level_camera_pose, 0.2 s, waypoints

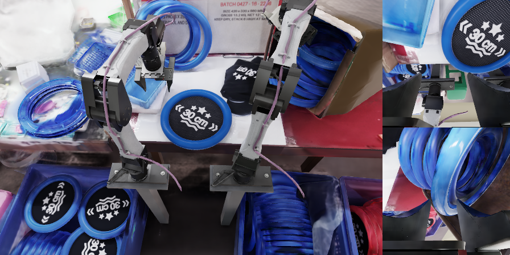R 369 585 702, 35 81 48, 69 -57 44, 48. L -153 667 605, 3 98 18, 100 -1 -7, 86. Camera 853, -3 84 54, 100 4 0
R592646425535581548569443544048 L462667401503598518600499493086

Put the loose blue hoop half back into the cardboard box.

R591645422550572548565432535048 L462667401503598518600499493087
